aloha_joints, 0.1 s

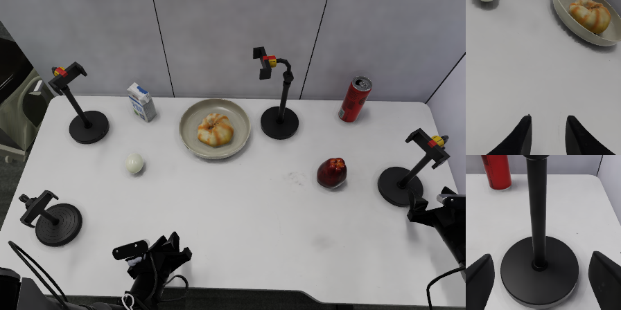R joints -47 94 -25 -61 -50 24, 330 -438 123, 91 3 -41, 3 -100 1, 69. L joints -79 88 -13 -86 -56 -7, 209 153 90, 83 -9 -55, 19 -88 43, 23. Camera -9 -4 846, 51 2 -86, 4 -100 -1
[-1.378, 1.537, -0.227, -1.501, -0.978, -0.123, 0.23, -0.816, 1.644, -0.442, -1.072, -0.877, 0.416, 0.69]

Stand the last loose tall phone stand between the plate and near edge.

[-1.378, 1.537, -0.227, -1.501, -0.978, -0.123, 0.22, -0.769, 1.683, -0.468, -1.009, -0.864, 0.385, 0.70]
